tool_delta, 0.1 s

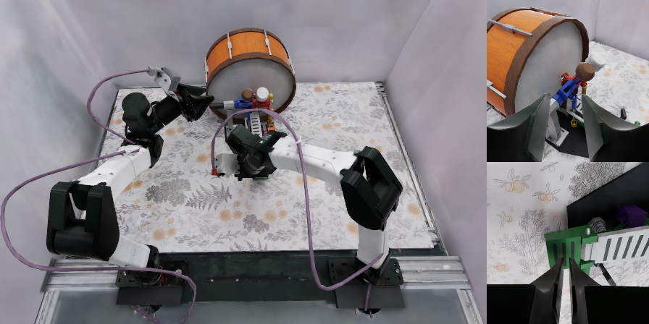R 28 775 424, -20 94 27, -8 -29 95, 5. L -118 552 549, 75 -13 65, 65 -1 -76, 36. Camera 853, -2 86 51, 100 2 0

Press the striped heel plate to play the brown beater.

R498498508500500500500 L500500500500500500501
